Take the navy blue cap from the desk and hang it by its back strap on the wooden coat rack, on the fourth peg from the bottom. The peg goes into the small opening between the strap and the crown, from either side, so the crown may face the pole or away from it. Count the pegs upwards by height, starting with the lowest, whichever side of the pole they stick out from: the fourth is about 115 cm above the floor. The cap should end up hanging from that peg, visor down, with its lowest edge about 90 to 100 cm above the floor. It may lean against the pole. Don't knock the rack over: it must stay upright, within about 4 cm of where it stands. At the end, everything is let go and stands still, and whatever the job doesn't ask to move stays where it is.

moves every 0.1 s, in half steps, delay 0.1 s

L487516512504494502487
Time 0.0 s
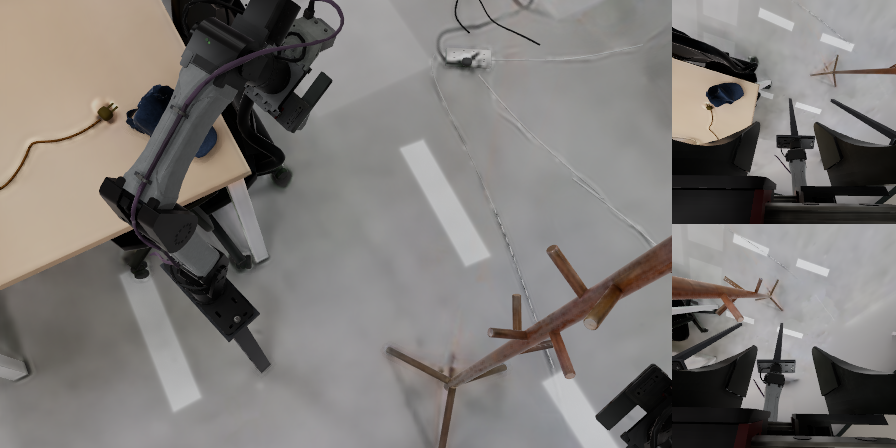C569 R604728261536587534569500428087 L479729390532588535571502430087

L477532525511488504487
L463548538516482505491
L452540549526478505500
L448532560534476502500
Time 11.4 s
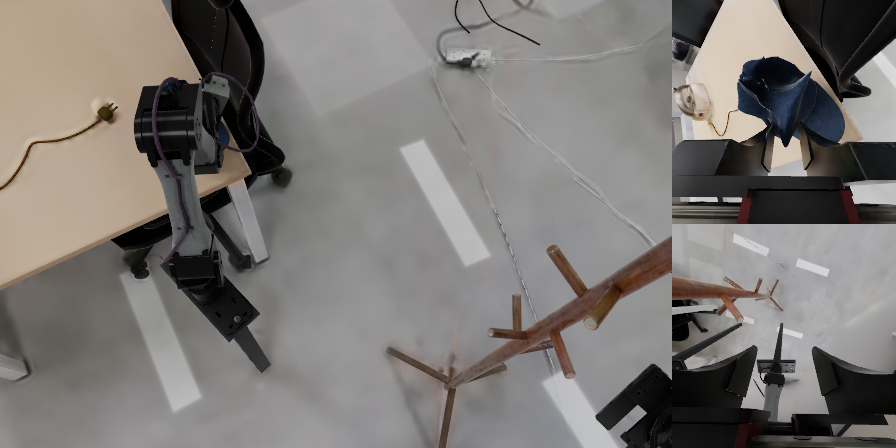C569 R604728261536587534569500428087 L420815434473553580586550496037

L580414457499526521490
L567424462501524522490
L557432466503520523490
L531446479505510519490
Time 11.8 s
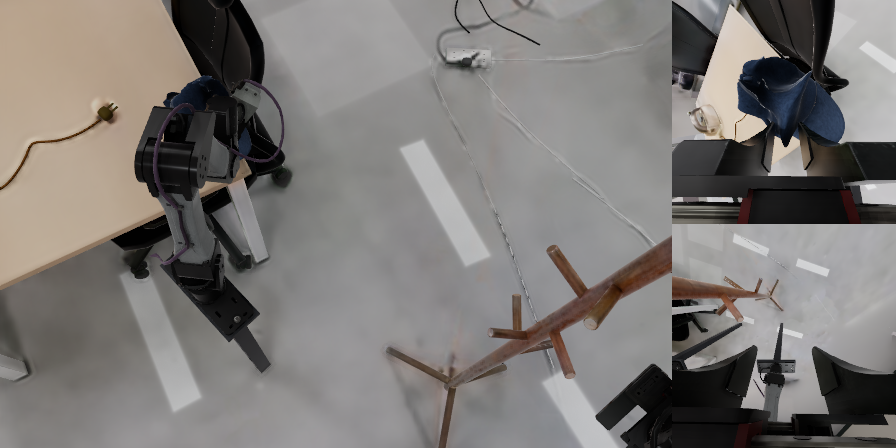C569 R604728261536587534569500428087 L435806427485554583580556478037

L534444479507512520490
L539440478509516518490
L551434471510520520490
L561428474513524520490
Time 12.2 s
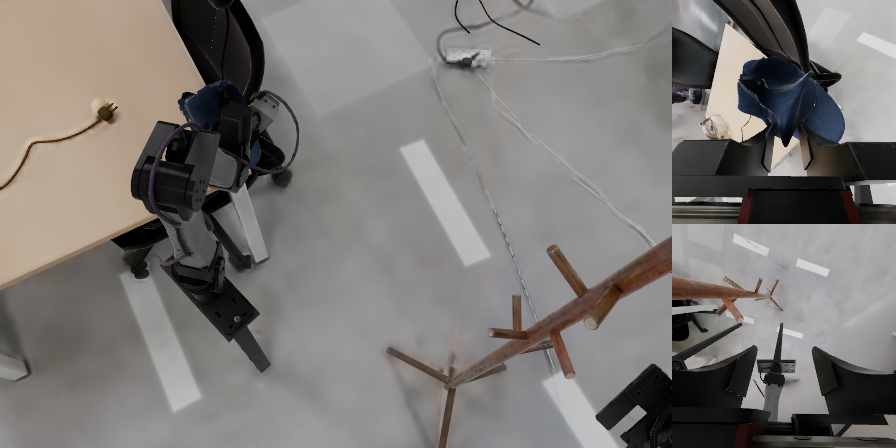C569 R604728261536587534569500428087 L443802421492555583573560468037

L561430474516524521490
L551438474513520520490
L551440471513522520490
L552436473515522519490
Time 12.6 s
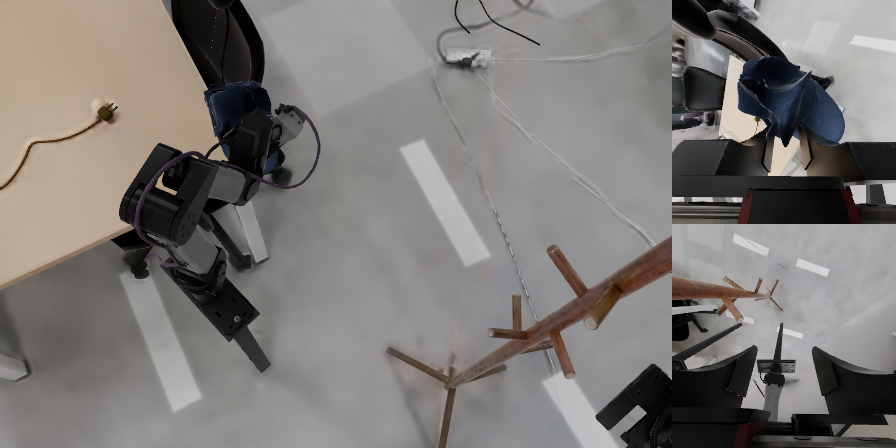C569 R604728261536587534569500428087 L455796416503552585562566458037

L549440475516520518490
L549440472518522517490
L551440471518522517490
L545440473519520515490
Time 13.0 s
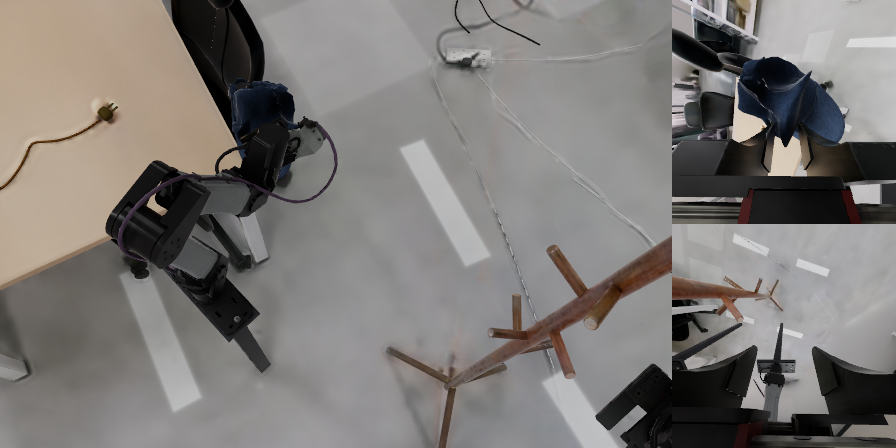C569 R604728261536587534569500428087 L466792411514550586549572450037

L548436474521520514490
L548436471522520513490
L545438470521520511490
L546436468521520511490
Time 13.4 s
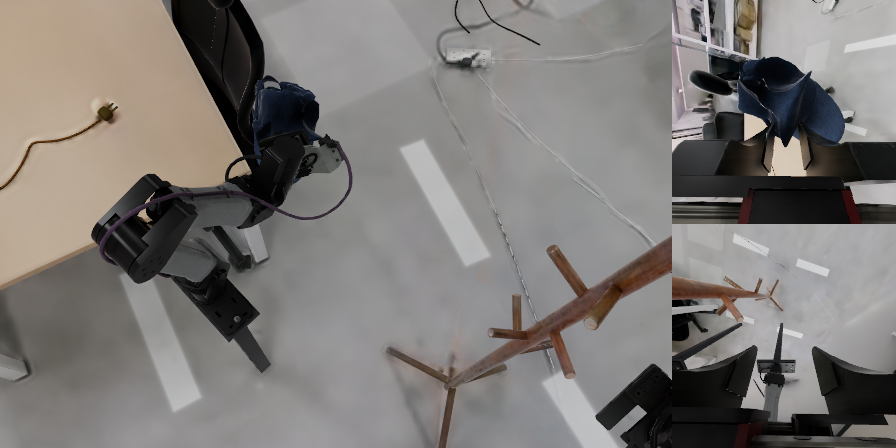C569 R604728261536587534569500428087 L477786405527546585536577447037

L546436465523520510490
L545438466522520509490
L546434465523520507490
L547430462523520507490
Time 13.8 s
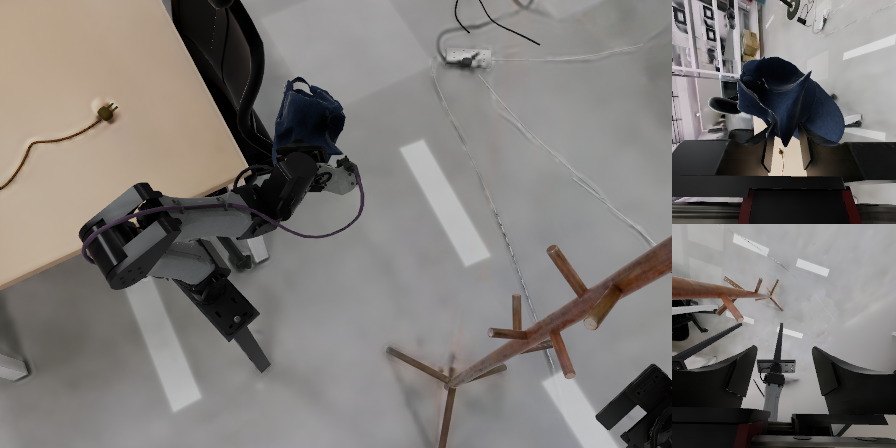C569 R604728261536587534569500428087 L486782398538543582522581446036

L547430462524518505490
L548424461524520502490
L548418461526518501490
L551414461526518498490
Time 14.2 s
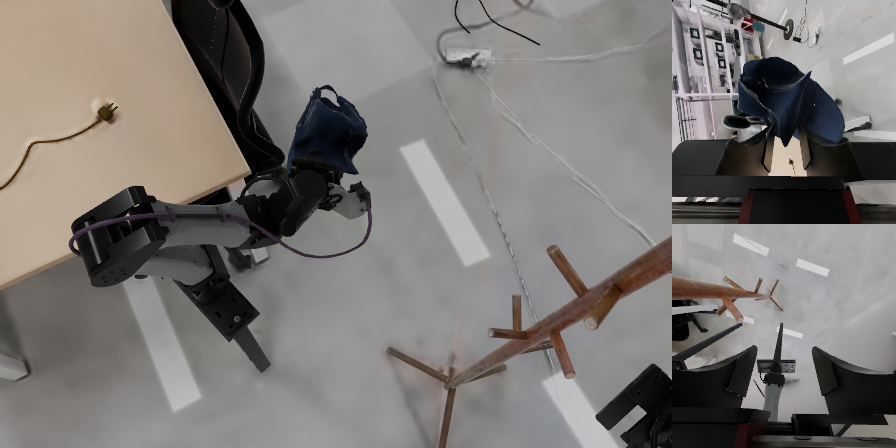C569 R604728261536587534569500428087 L495779389549542576507585448036

L553408457525520496490
L552406456525520493490
L550404454525518493490
L550406450525518493490
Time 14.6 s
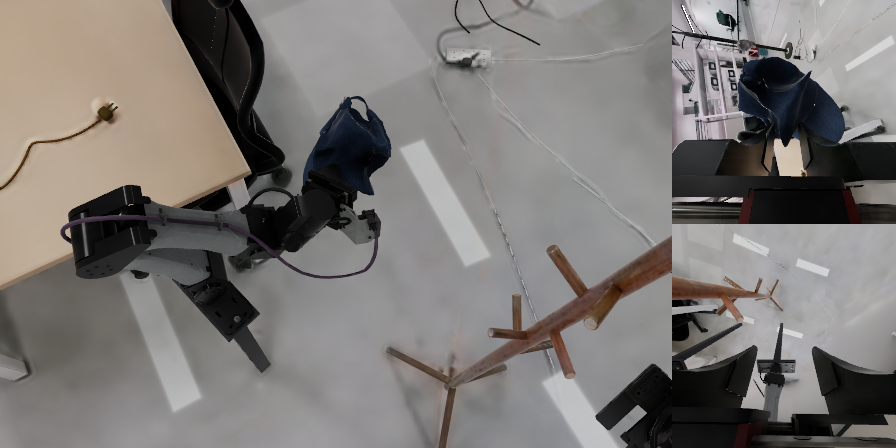C569 R604728261536587534569500428087 L504775379561539569495589454036

L547408446524518492490
L546408445524518492490
L541410441521518491490
L540408440521518491490
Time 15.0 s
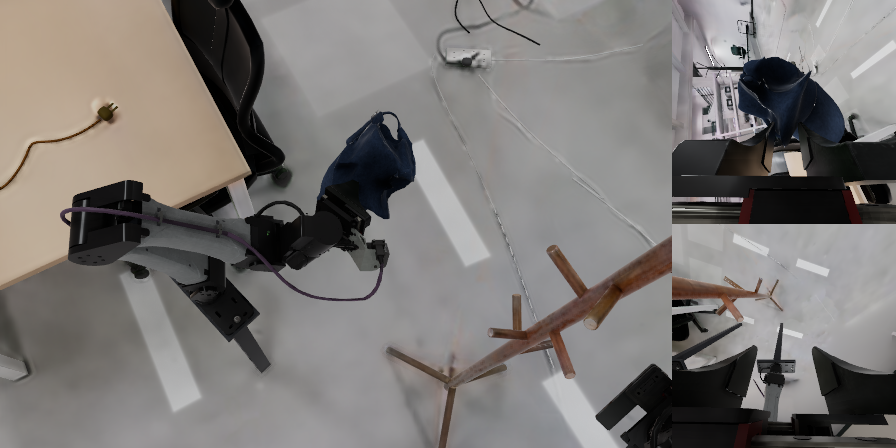C569 R604728261536587534569500428087 L512770367571537561485591462036

L538410438520518490490
L524422462517508489490
L523426460516508488490
L524428452517508489490
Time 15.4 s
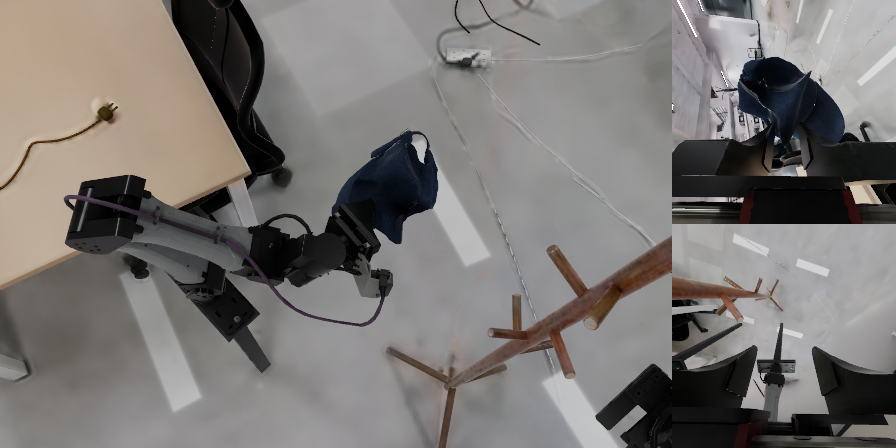C569 R604728261536587534569500428087 L517765357578534553480593470036

L532426433518514491490
L524432456513508490490
L520434457513506490490
L518436451514508492490
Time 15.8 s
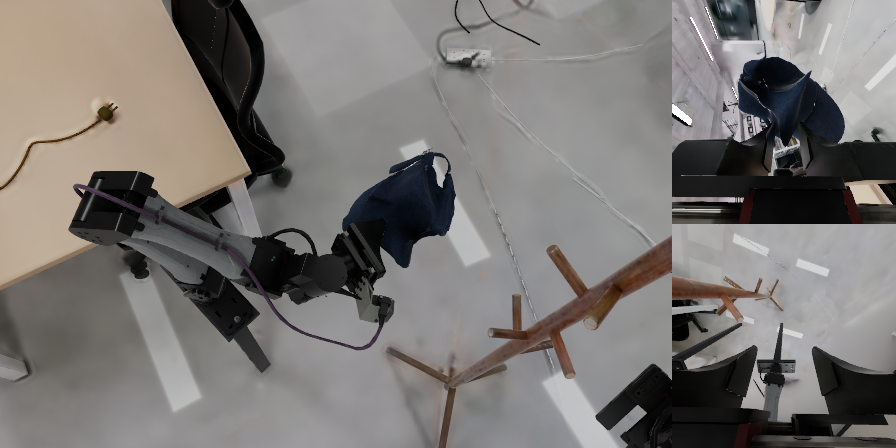C569 R604728261536587534569500428087 L522762347583532545475594478036

L525434431517514492490
L518438451513508490490
L515440453513506490490
L516440448513506490490
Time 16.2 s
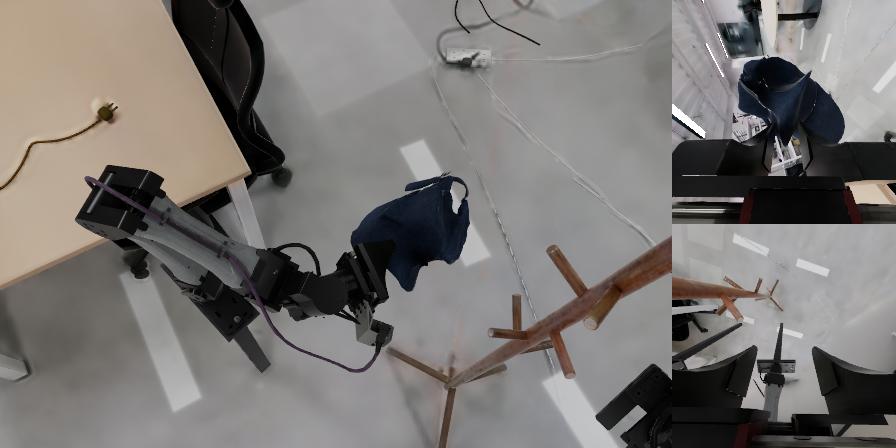C569 R604728261536587534569500428087 L525760336587532538471595487036

L520436427513512490490
L516440448509506488490
L511442452509504488490
L510444447512504489490
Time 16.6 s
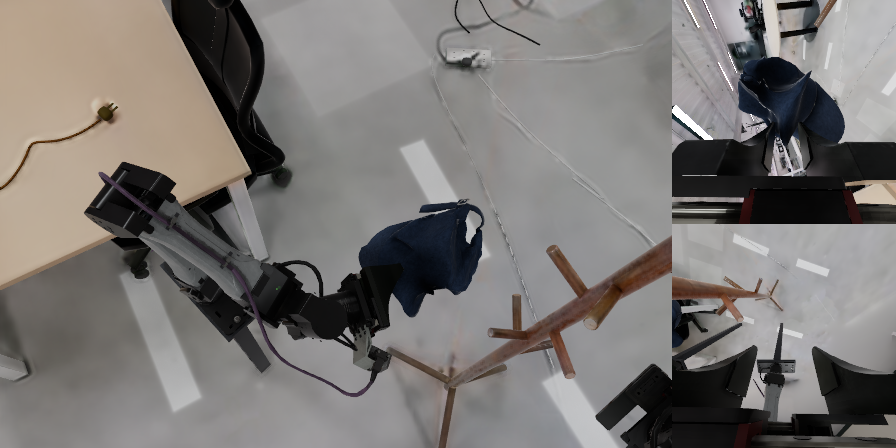C569 R604728261536587534569500428087 L527759325590531530469595495036

L513442425513510490490
L512444446509506488490
L510444450509504488490
L508446444509504488490
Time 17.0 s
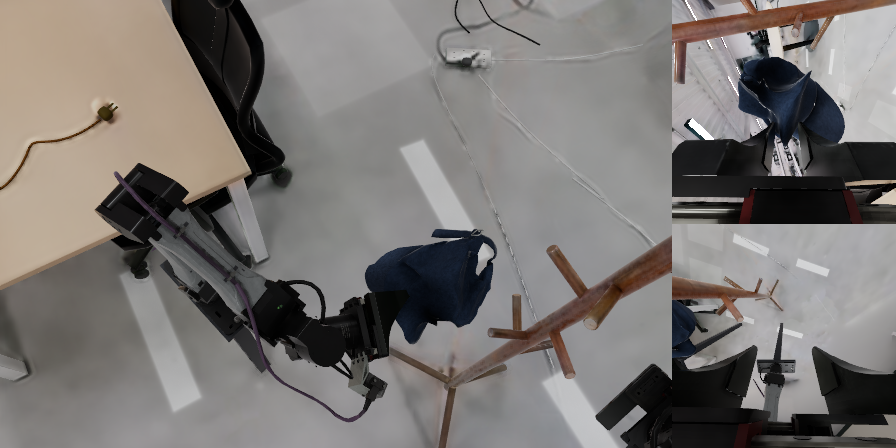C569 R604728261536587534569500428087 L529758314592531523467594504036

L510444424510508487490
L506446442506504488490
L507448447506502488490
L508446444506502485490
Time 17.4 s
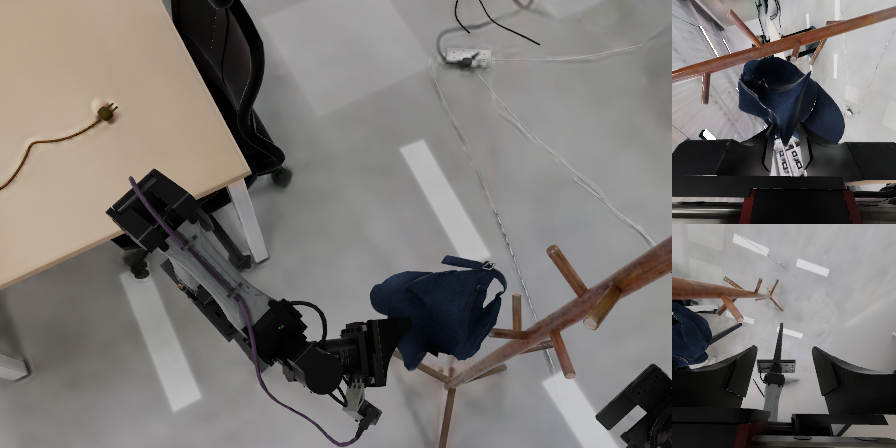C569 R604728261536587534569500428087 L530758303594532516466593512036

L509450423509508488490
L505452444506504488490
L508450444503502485490
L511450439503502485490
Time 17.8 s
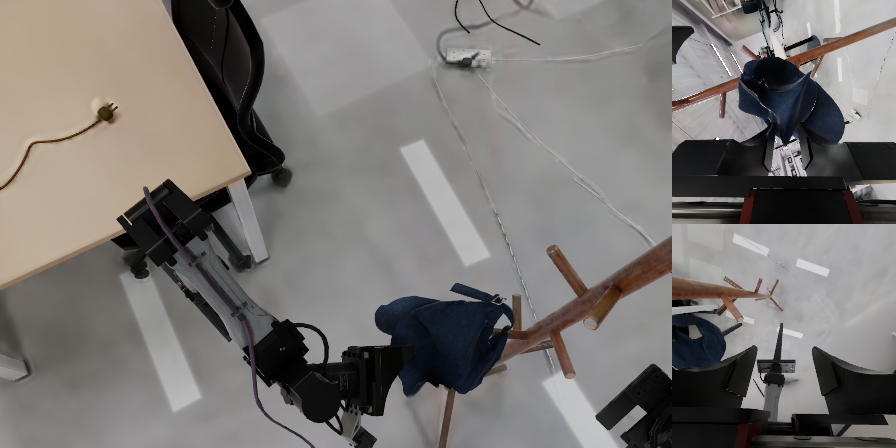C569 R604728261536587534569500428087 L530758292594532510466592521036

L514454419503506485490
L512450440501502484490
L518448444497500482490
L524448446497498482490
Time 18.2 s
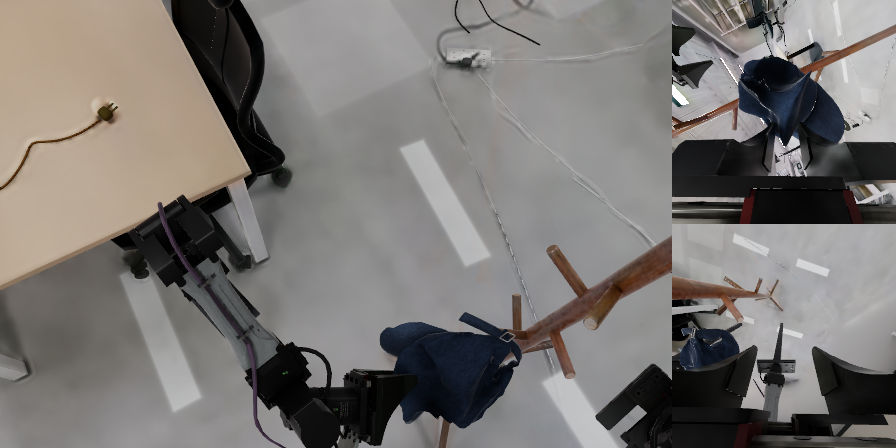C569 R604728261536587534569500428087 L532760281594533506467590529036

L528452438497500482490
L524454442497500482490
L517450462494498482490
L520446470491496482490
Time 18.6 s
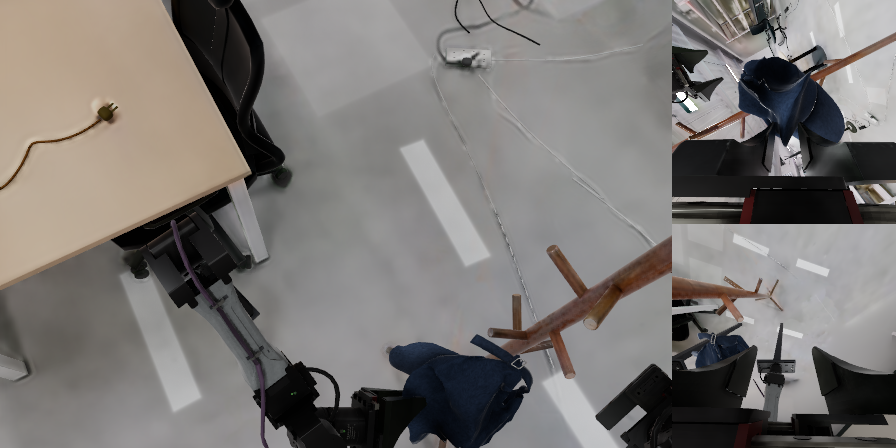C569 R604728261536587534569500428087 L535762273594533503468589534036

L523446475489496483490
L526448475489494483490
L524450479491494484490
L524452482491496484490
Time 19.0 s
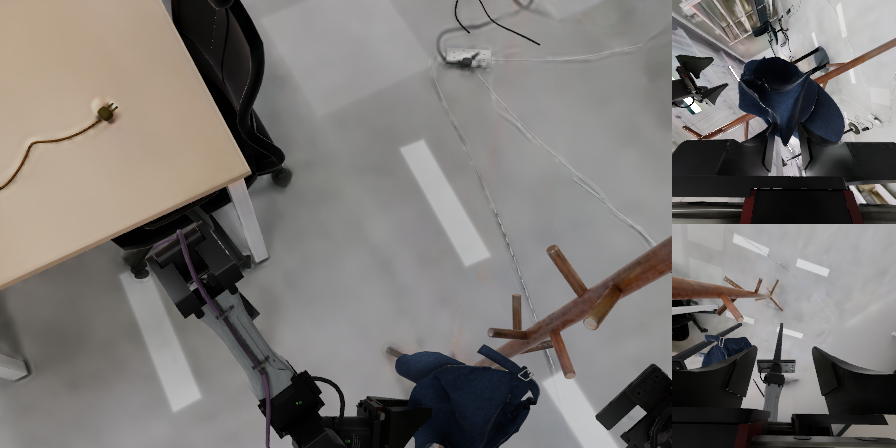C569 R604728261536587534569500428087 L537762270595532503469589534036

L522450483489496486490
L524452482488496484490
L524452482488496484490
L520452487489496486490
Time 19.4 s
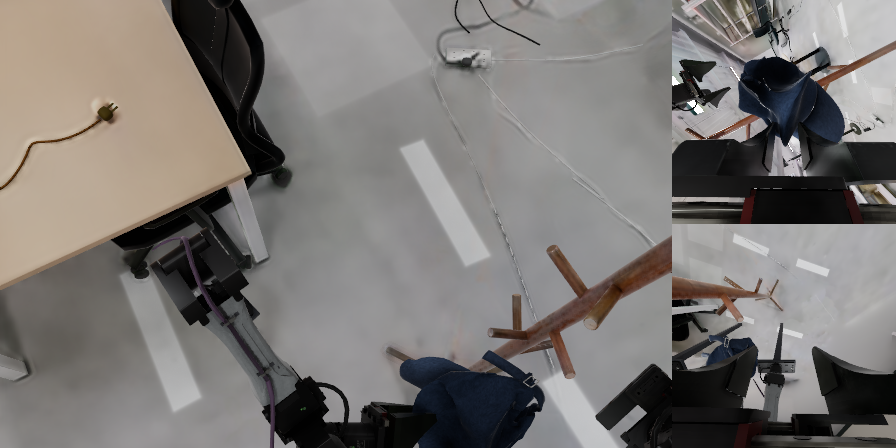C569 R604728261536587534569500428087 L539762267595531502470589535035

L516450491489496486490
L515448493488496487490
L515448493488496487490
L515450493488496487490
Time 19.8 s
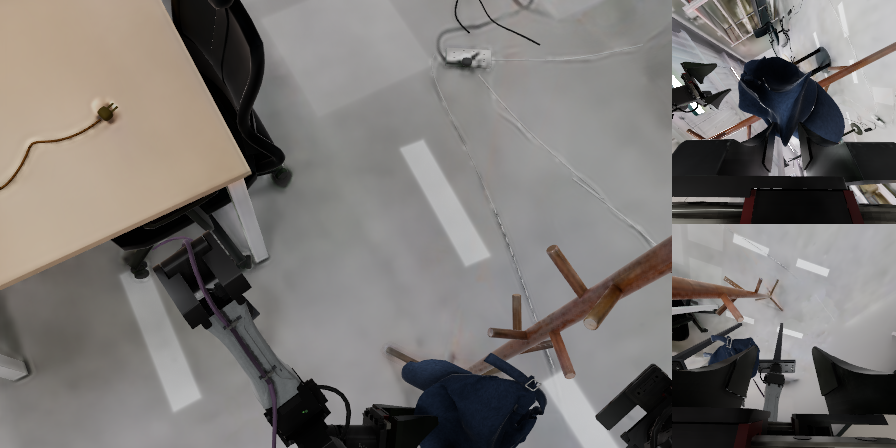C569 R604728261536587534569500428087 L539762267595531502470589535035

L512456496489496488490
L507472502493496490490
L502484506496496495490
L500490507
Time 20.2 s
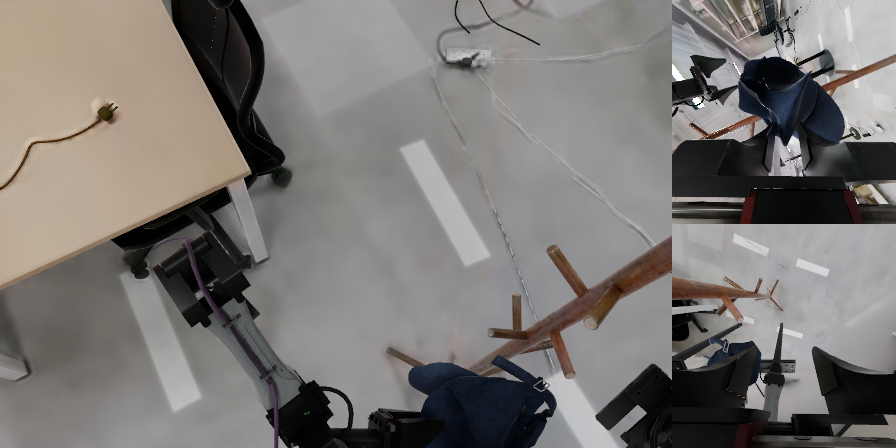C569 R604728261536587534569500428087 L541757265596527501474592530035

L499492506
L499492506
L498494504
L498496504
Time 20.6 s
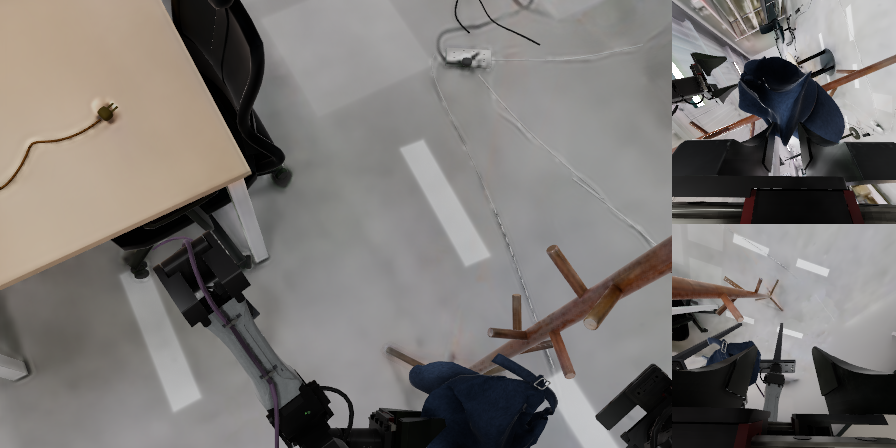C569 R604728261536587534569500428087 L541757266596526502474592530035

L498496501
L498498501
hold
hold
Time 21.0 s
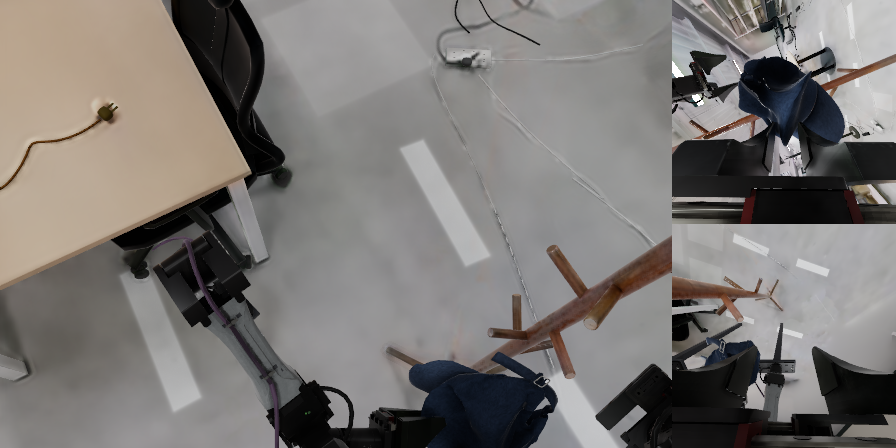C569 R604728261536587534569500428087 L541756266597526503475592530035

hold
L516500498496502495490
L535502496494502492490
L552504496490504487490
L561512491492506486490
L563522487494510489490
L561524484496514488490
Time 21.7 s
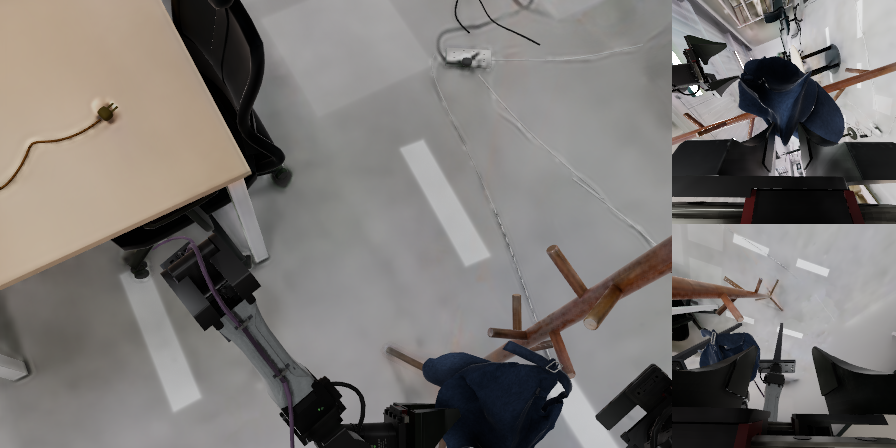C569 R604728261536587534569500428087 L549756270598519506480595525035

L551522491496514491490
L542522496498514494490
L530524497498514497490
L519528495500514500490
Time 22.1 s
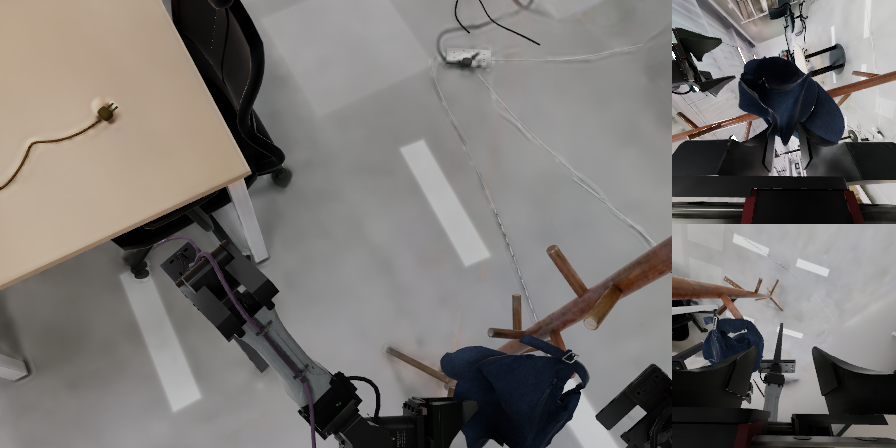C569 R604728261536587534569500428087 L555756273599515506484596523035

L512536493501514502490
L505544494502514503490
L504550495504514505490
L502554499506514505490
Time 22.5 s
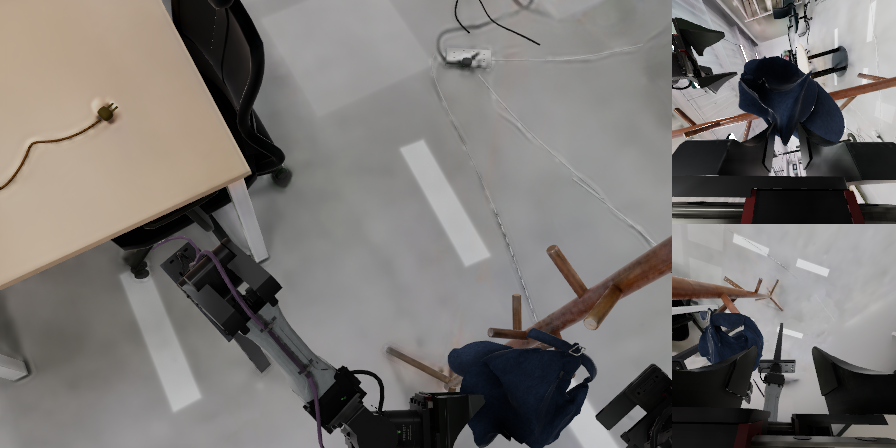C569 R604728261536587534569500428087 L557755274599513505486597521035

L500552500506514505490
L500548497506512505490
L500544493505512506490
L500538487504512505490
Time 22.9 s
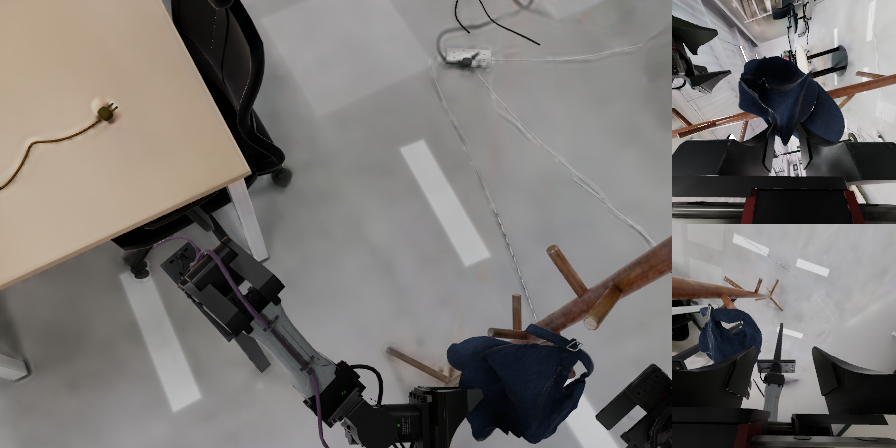C569 R604728261536587534569500428087 L557757276599513505486597521035

L499538486505512506490
L499538486505512506490
L499540486505512506490
L499536488505510506490
L501528492504508505490
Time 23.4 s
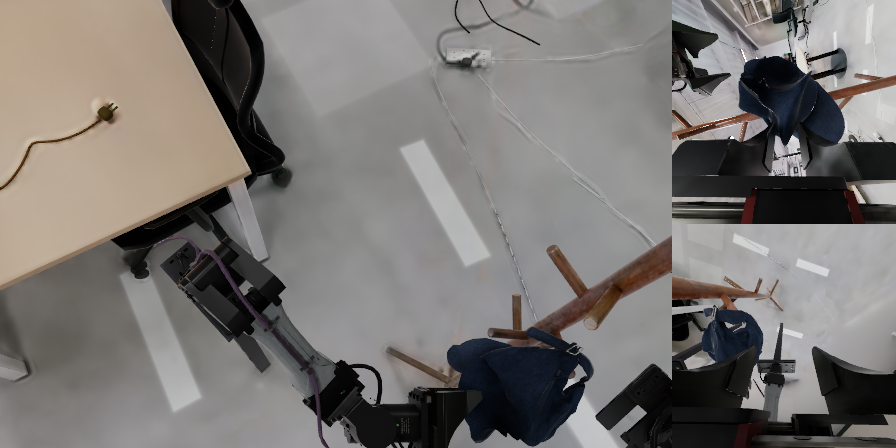C569 R604728261536587534569500428087 L556760275599515501485596523035

L501514494
hold
hold
hold
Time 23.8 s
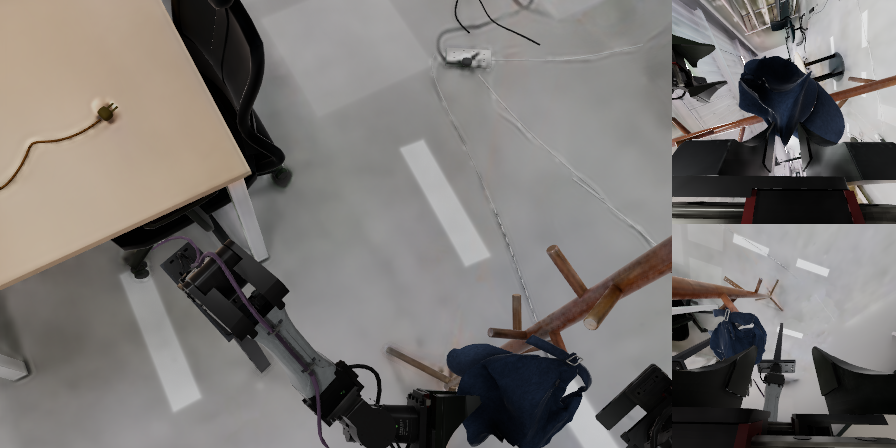C569 R604728261536587534569500428087 L557762274599516499484596524035

hold
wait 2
L498506501500498497490
L500510500501498494490
L499514506
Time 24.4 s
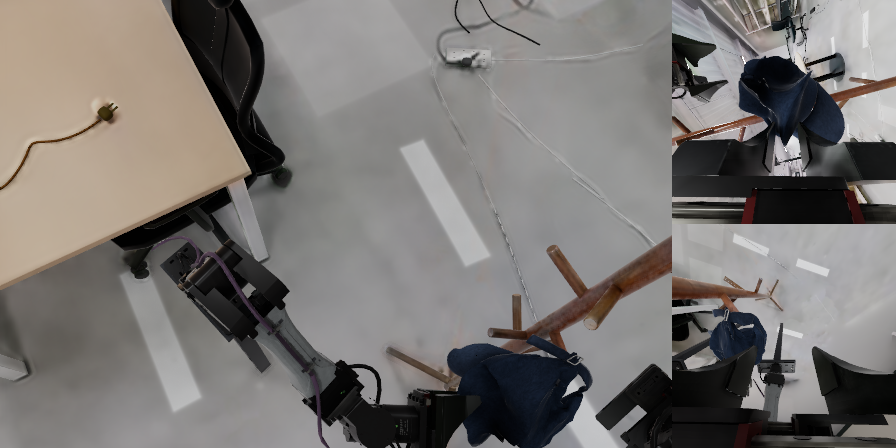C569 R604728261536587534569500428087 L557762274599515499486596524035

L499514508
L498510517
L501506522
L500508523
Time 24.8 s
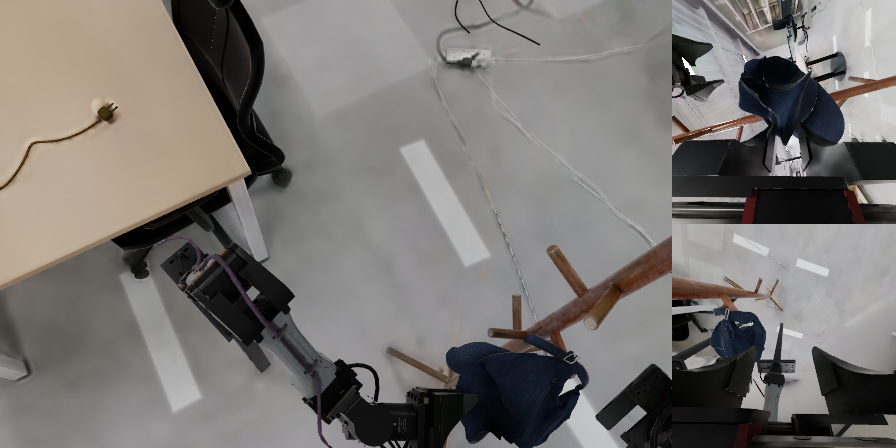C569 R604728261536587534569500428087 L556765276599515500486596524035

L500506520
L505512506496496491490
L508518494494492482490
L513526488492488476490
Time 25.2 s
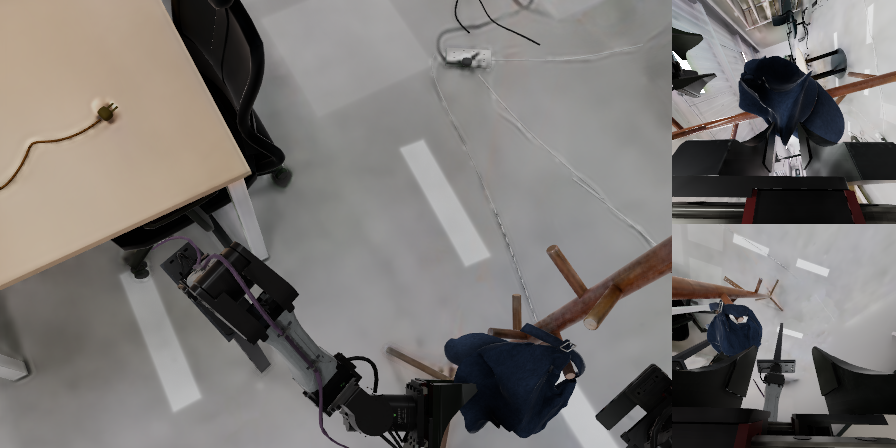C569 R604728261536587534569500428087 L557768279599512501488596524035

L515524486491486472490
L511502492490486477490
L508498494490486480490
L506498495490486480490
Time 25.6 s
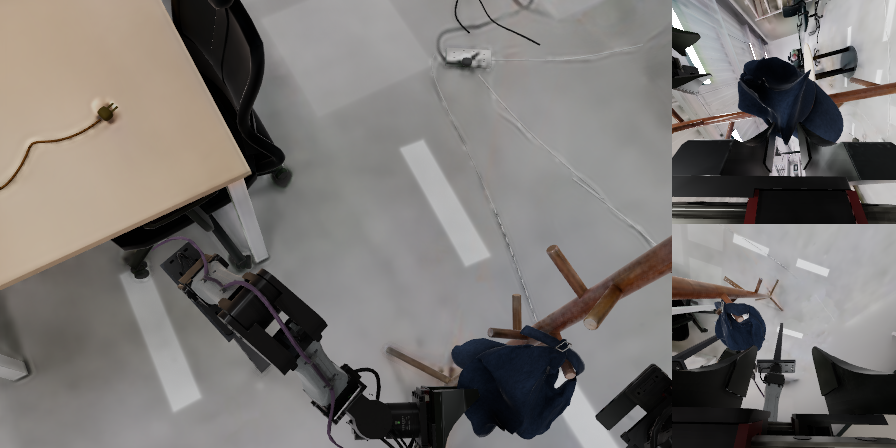C569 R604728261536587534569500428087 L560774278600503505496597522033

L510500493490484480490
L506496491492488483490
L503490490492490486490
L503492490492490486490
